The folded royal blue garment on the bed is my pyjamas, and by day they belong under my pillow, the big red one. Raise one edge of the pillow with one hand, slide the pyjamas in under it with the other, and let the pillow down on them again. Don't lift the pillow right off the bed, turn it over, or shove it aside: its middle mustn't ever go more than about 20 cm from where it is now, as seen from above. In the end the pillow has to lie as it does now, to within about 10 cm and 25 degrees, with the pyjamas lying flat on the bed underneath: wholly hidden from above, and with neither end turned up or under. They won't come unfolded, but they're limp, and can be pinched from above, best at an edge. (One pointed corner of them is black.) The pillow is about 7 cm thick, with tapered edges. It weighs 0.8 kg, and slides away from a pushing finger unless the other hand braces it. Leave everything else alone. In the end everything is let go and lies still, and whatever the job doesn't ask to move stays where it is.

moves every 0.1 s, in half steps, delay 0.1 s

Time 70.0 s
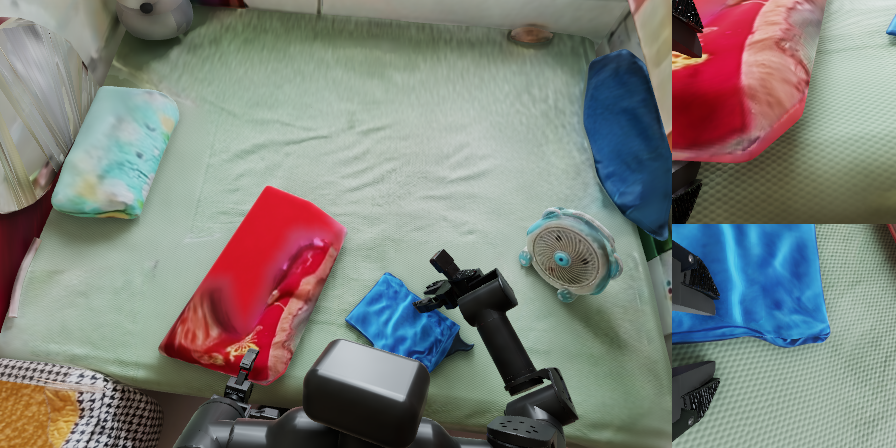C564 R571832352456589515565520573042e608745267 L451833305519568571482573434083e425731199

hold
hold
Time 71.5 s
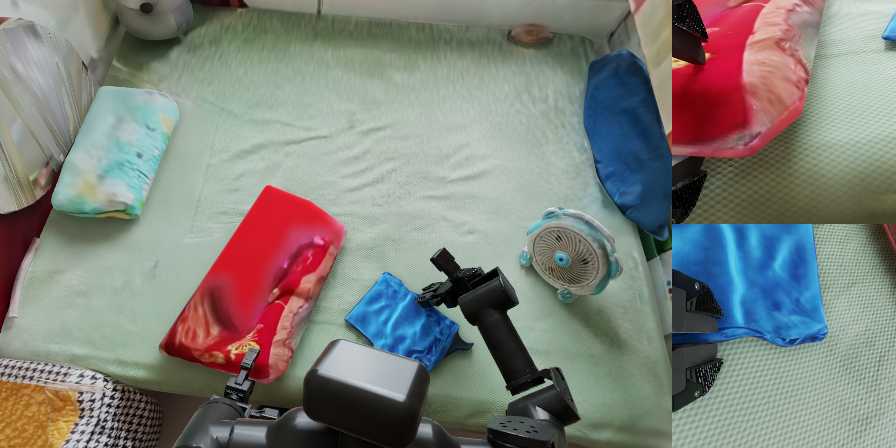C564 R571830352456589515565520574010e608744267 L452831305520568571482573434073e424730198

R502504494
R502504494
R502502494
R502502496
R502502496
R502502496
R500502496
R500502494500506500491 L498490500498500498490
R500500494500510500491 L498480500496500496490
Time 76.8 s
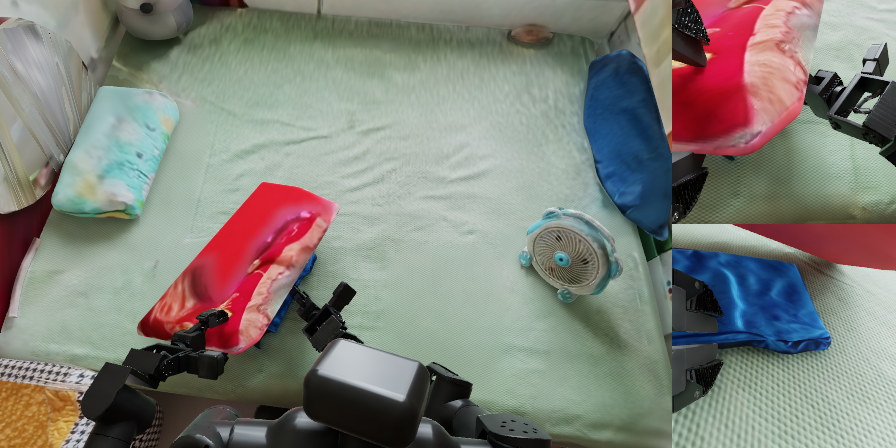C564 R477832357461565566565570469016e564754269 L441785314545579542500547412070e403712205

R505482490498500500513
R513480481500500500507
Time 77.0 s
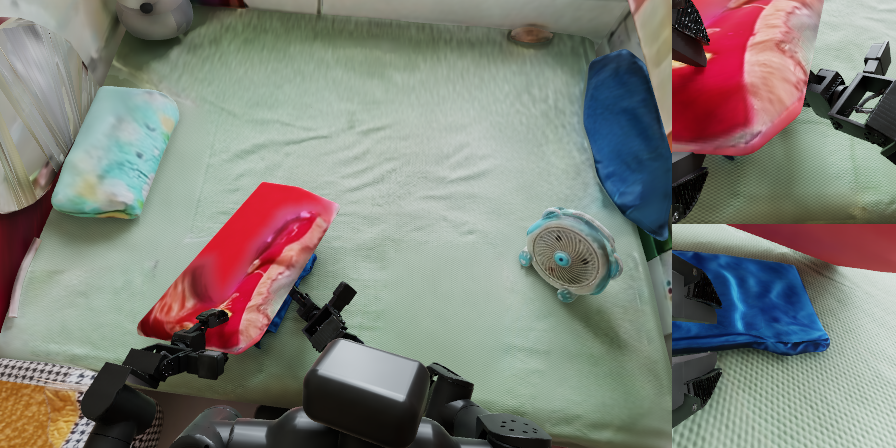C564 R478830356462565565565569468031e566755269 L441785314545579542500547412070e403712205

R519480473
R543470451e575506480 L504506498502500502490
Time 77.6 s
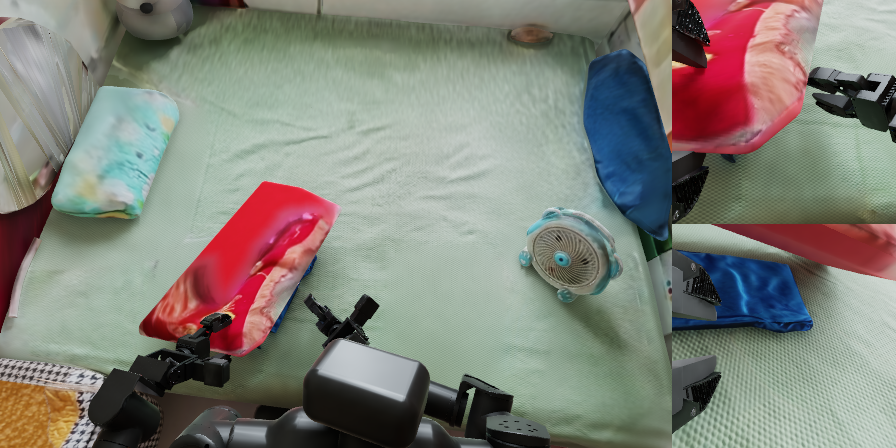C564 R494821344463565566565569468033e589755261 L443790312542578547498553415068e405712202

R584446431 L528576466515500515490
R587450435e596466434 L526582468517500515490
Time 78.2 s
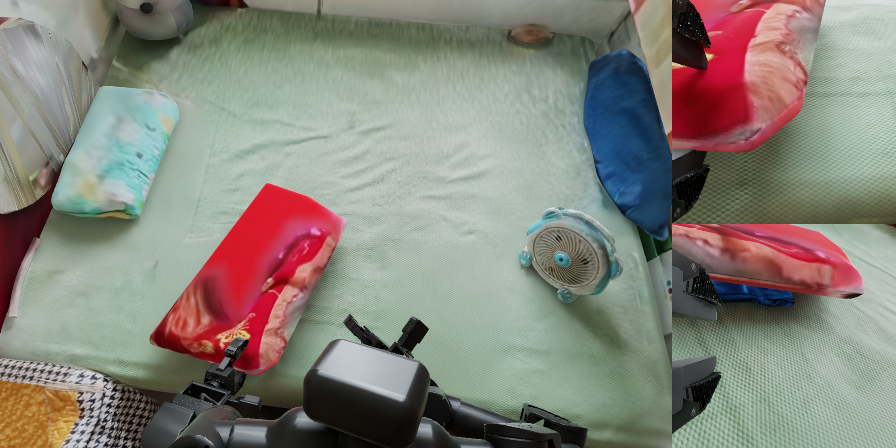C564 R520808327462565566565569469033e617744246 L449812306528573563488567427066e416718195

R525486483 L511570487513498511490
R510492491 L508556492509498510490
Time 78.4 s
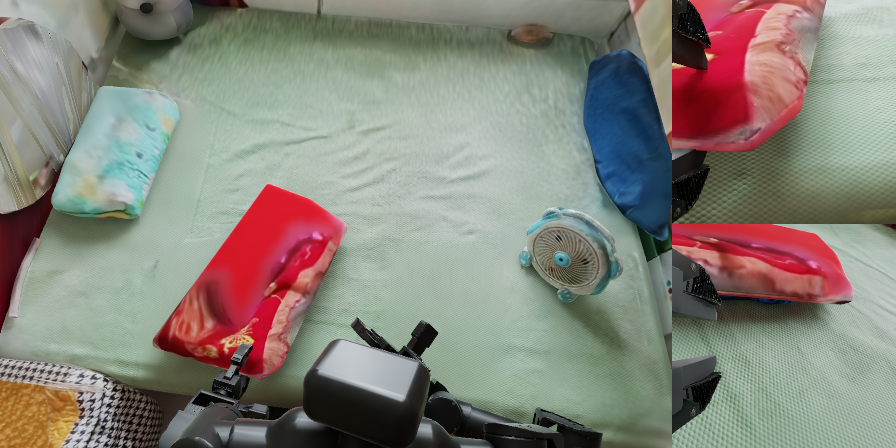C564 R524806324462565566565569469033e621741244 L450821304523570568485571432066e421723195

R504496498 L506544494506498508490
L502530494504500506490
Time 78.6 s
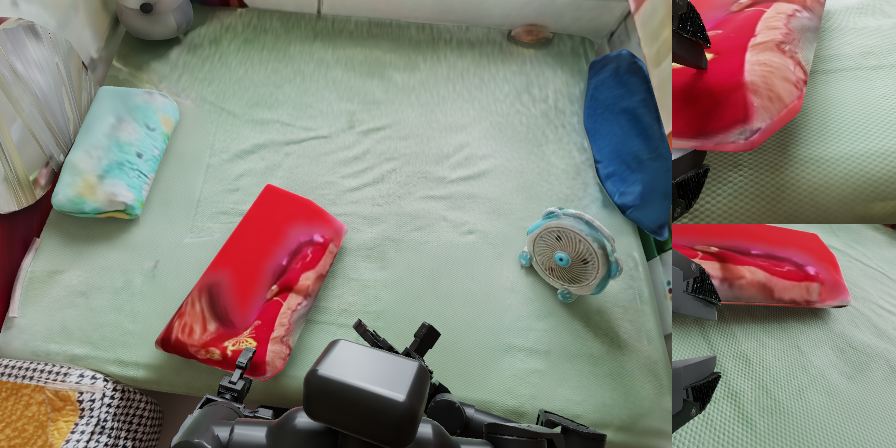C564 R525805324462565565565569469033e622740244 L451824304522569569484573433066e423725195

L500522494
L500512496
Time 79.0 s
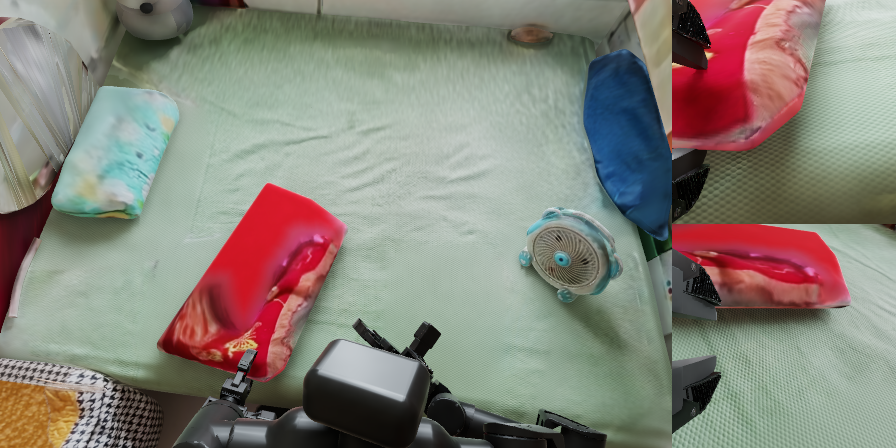C564 R525805324462565566565570469033e622740244 L451827304520568571482574435066e424727196

L500504496
L500504496
L500504496
L500504496
L500504496
L500504496
L500502496
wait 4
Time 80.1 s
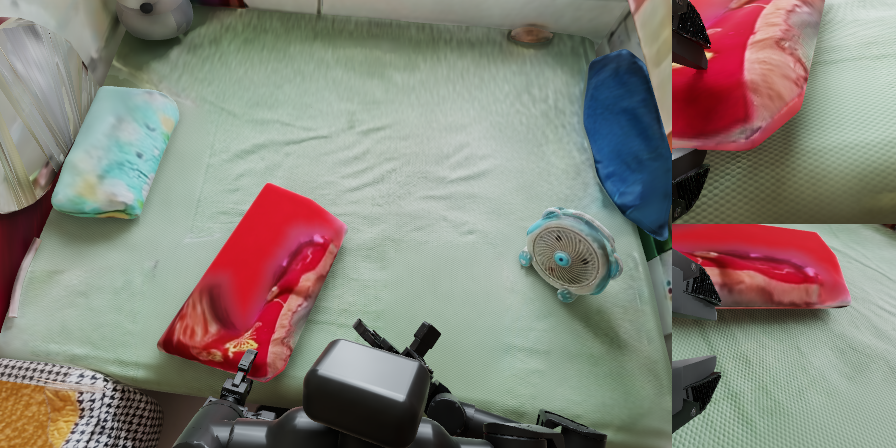C564 R525805324462565566565570469033e622740244 L451828304520568571482573434066e424727196

L500504498500500500517
L500508498500500500517
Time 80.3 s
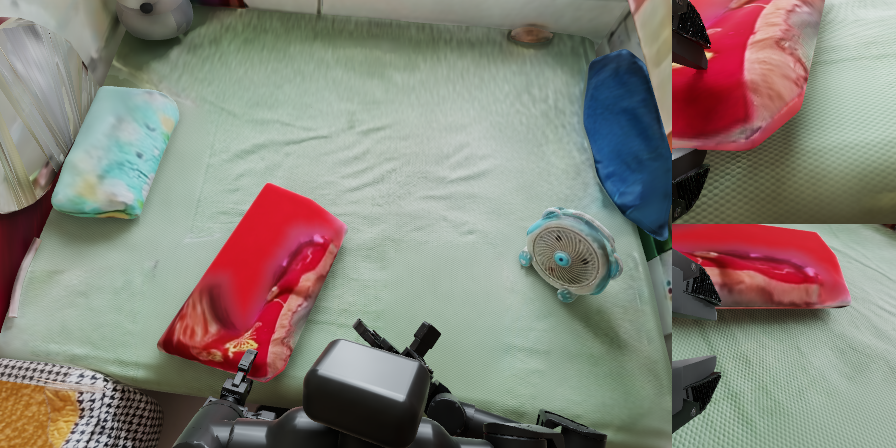C564 R525805324462565566565570469033e622740244 L451828304520568570482573434066e424727196

L500506498500498500515
L500492506504498500508
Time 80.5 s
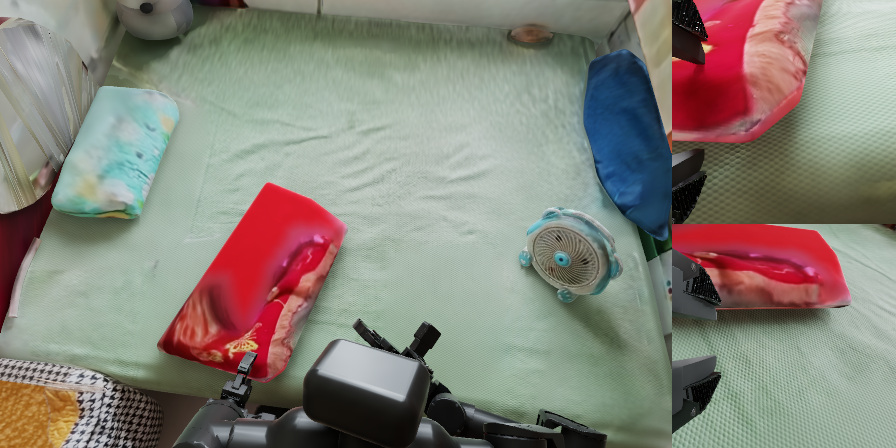C564 R525805324462565566565570469033e622740244 L451830301520570569482572433080e424727196

L496484502
L494478496
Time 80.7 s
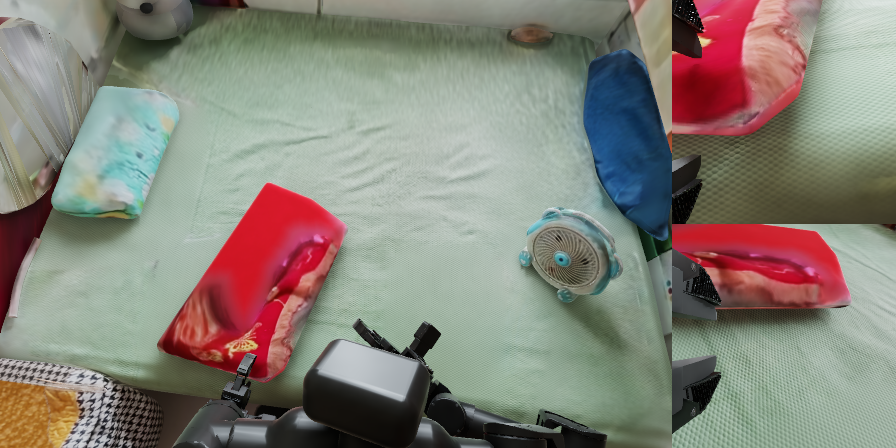C564 R525805324462565566565570469033e622740244 L451830301520570569482572433083e425726195

L481466485
L473456475
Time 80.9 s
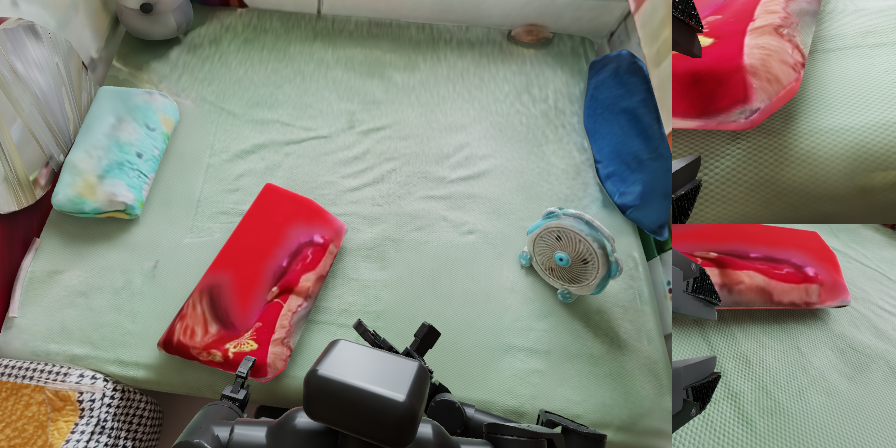C564 R525805324462565566565570469033e622740244 L450829298520570569482572433083e424724194

L462450472
L458444474
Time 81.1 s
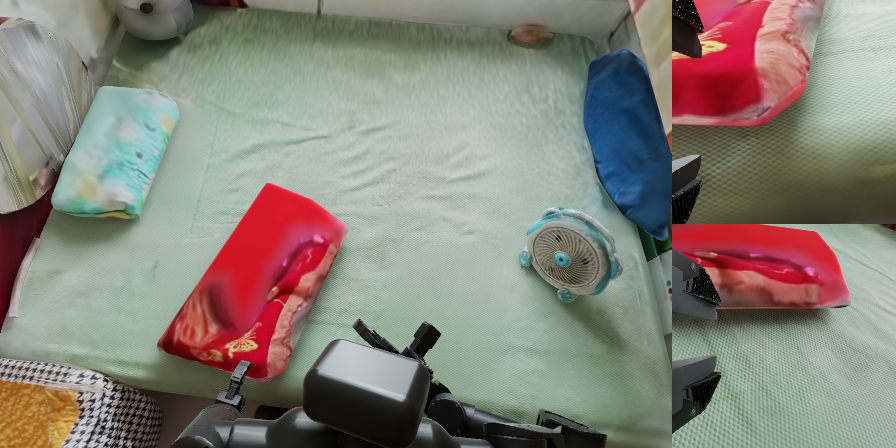C564 R525805324462565566565570469033e622740244 L447825295520569569483572433083e423719191

L455442484
L453444489
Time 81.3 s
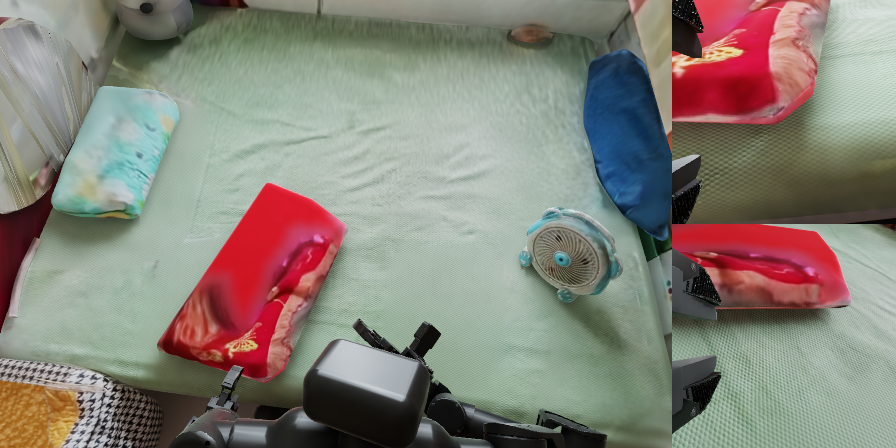C564 R525805324462565566565570469033e622740244 L442819290520570569483572433083e420711189

L464456500
L476466505
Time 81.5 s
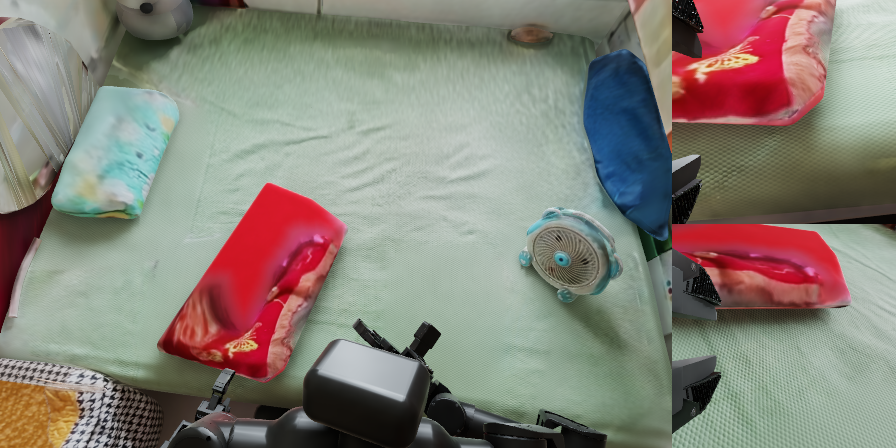C564 R525805324462565566565570469033e622740244 L438816288519570569482572432083e419707188

L491476513
L497484514
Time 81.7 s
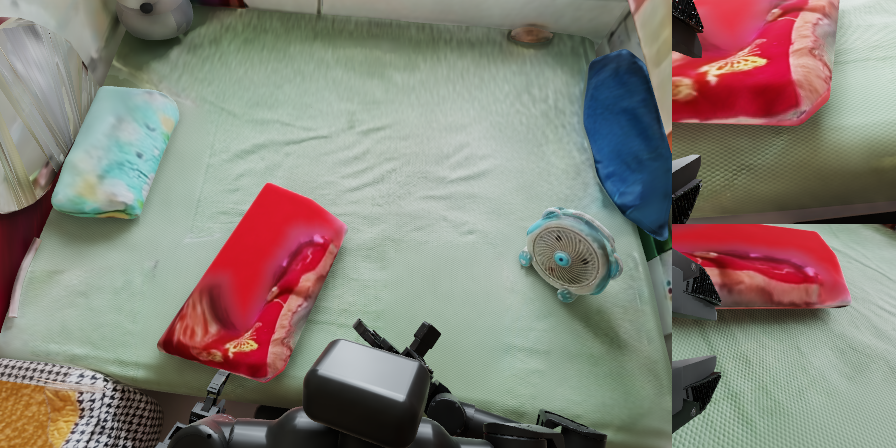C564 R525805324462565566565570469033e622740244 L437815288519570569482572432083e418705188

L501488516506502500500
L501488516506502500500
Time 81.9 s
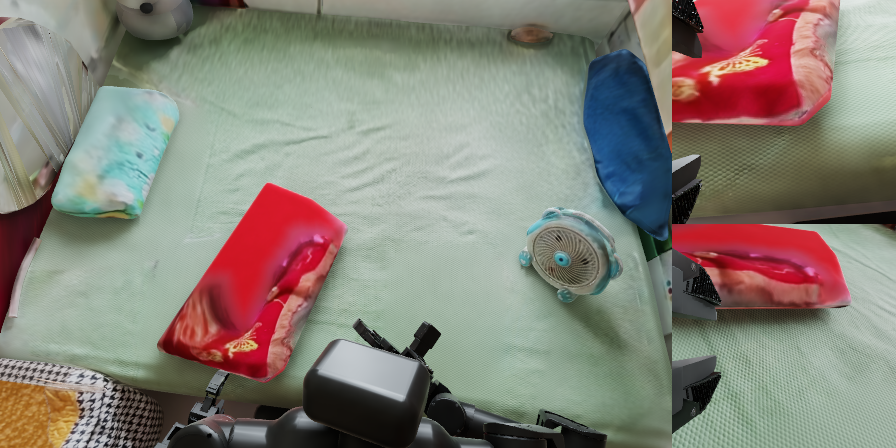C564 R525805324462565566565570469033e622740244 L437815288520570569482572433083e418705188

L499488516
L499488514
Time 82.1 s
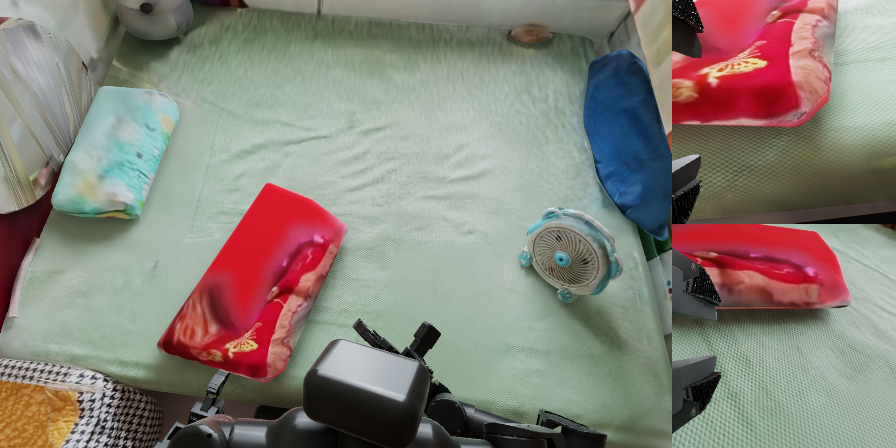C564 R525805324462565566565570469033e622740244 L437814288520569569482572433083e418705188

L501492512
L500494508
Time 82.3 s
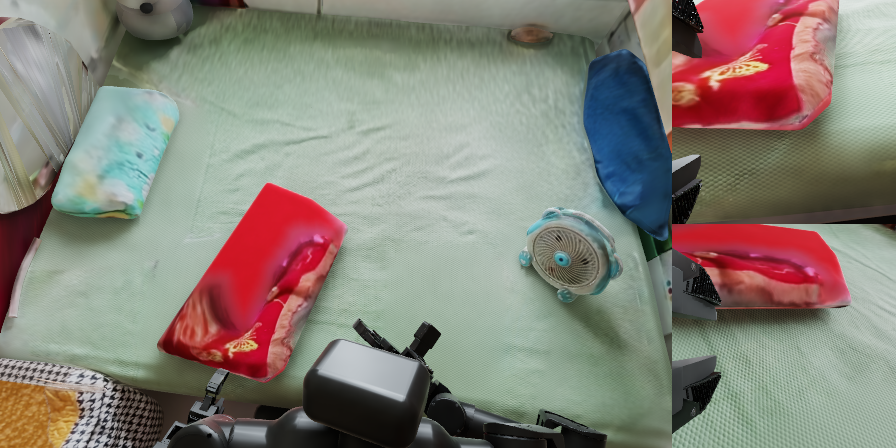C564 R525805324462565566565570469033e622740244 L437814289520569570482573434083e418705188

L500496506
L500498504
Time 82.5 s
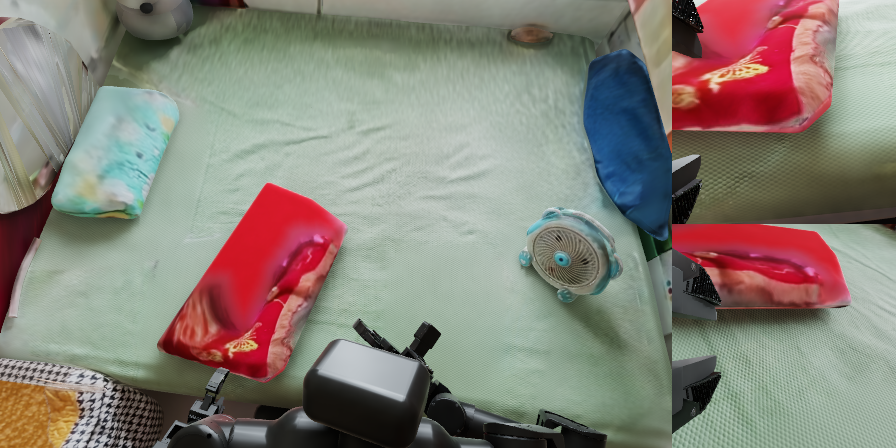C564 R525805324462565566565570469033e622740244 L437813290520568570482573434083e418705188

hold
hold
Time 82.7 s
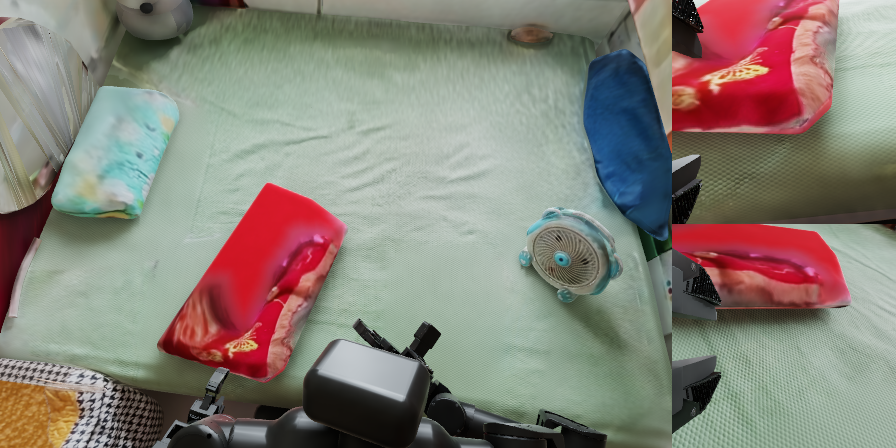C564 R525805324462565566565570469033e622740244 L437813290520568570482573434083e418705188

hold
hold
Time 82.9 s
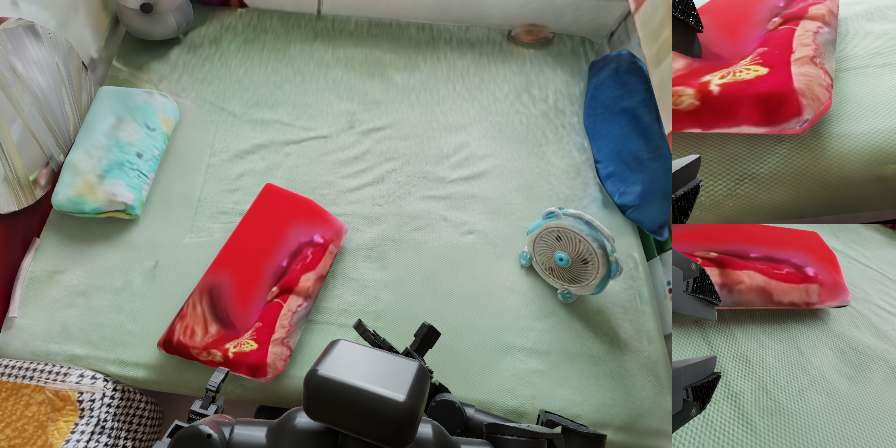C564 R525805324462565566565570469033e622740244 L437813290520568570482573434083e417705188

hold
hold
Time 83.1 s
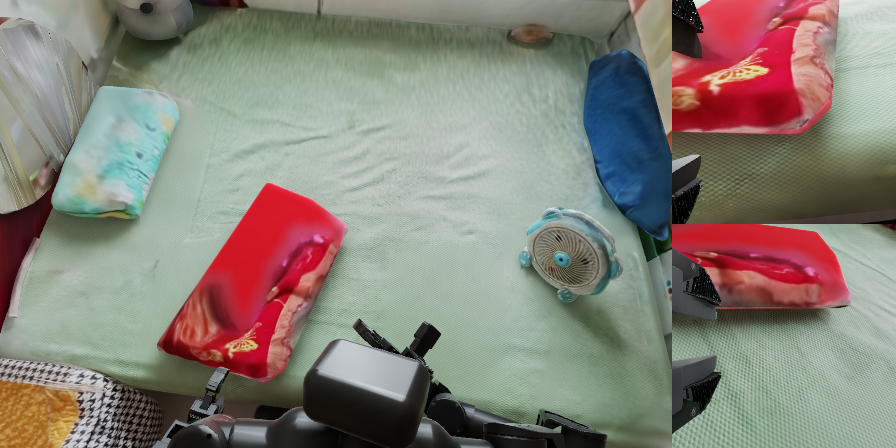C564 R525805324462565566565570469033e622740244 L437813290520568570482573434083e417705188

hold
hold
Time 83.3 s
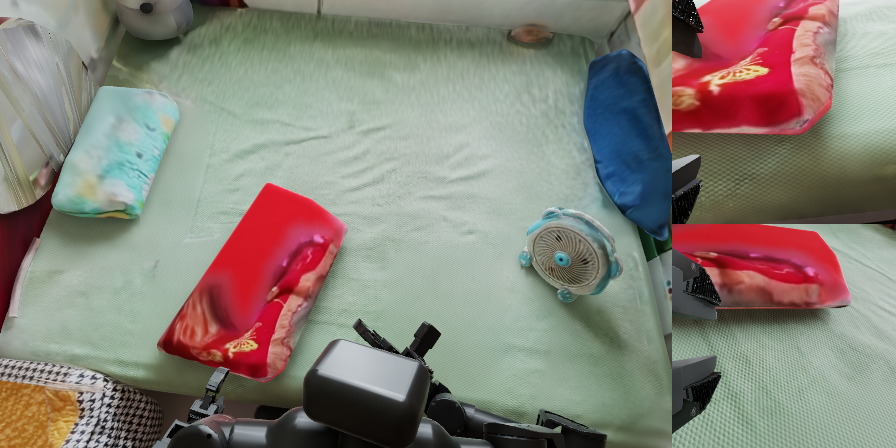C564 R525805324462565566565570469033e622740244 L437813290520568571482573434083e417705188

hold
hold
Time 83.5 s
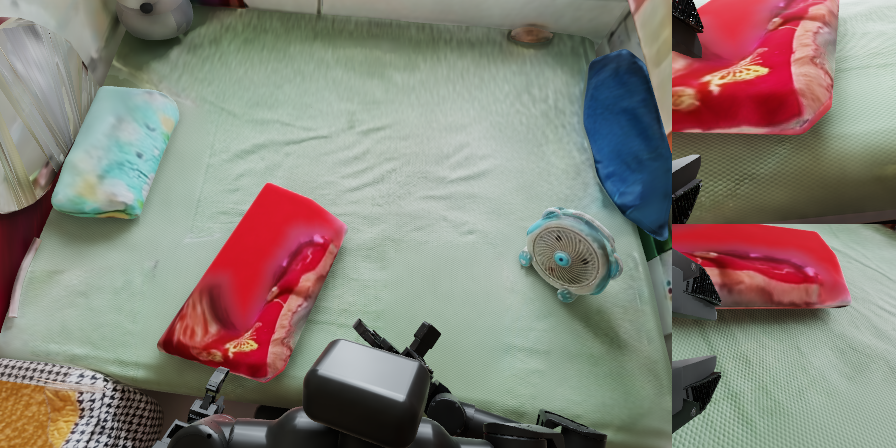C564 R525805324462565566565570469033e622740244 L437813290520568571482573434083e417705188

hold
hold
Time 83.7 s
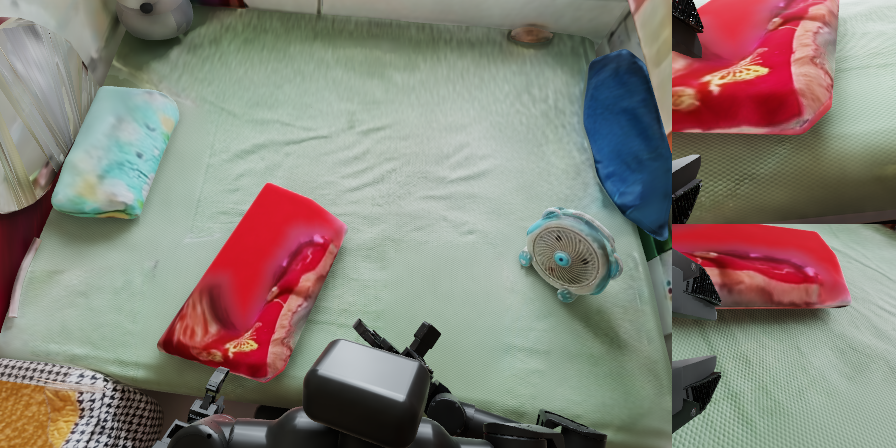C564 R525805324462565566565570469033e622740244 L437813290520568571482573434083e417705188

hold
hold
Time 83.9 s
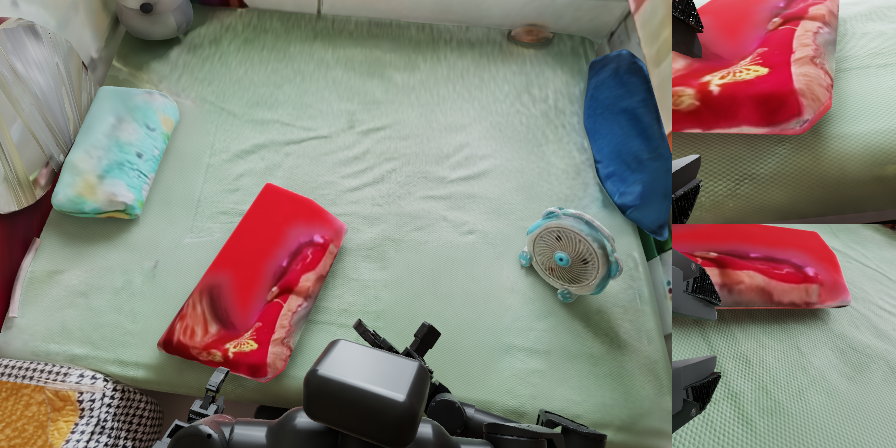C564 R525805324462565566565570469033e622740244 L437813290520568571482573434083e417705188

done
